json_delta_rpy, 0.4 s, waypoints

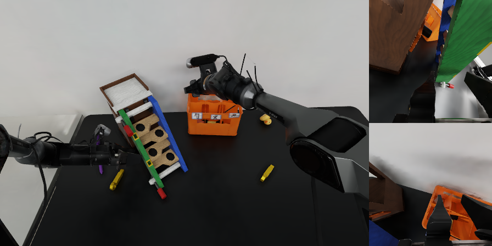R 575 -3 189, 73 23 -64, 29 -96 0, 43. L 356 218 99, 24 -85 -47, -67 -50 55, 68. Camera 27 36 628, 65 3 -76, -1 -100 -4

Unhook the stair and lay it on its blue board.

{"right": {"position": {"x": 0.2, "y": -0.3, "z": 0.1}}, "left": {"position": {"x": 4.0, "y": -21.5, "z": -12.2}, "rotation": {"roll": -1.0, "pitch": 0.3, "yaw": -1.2}, "grip": 0.68}}
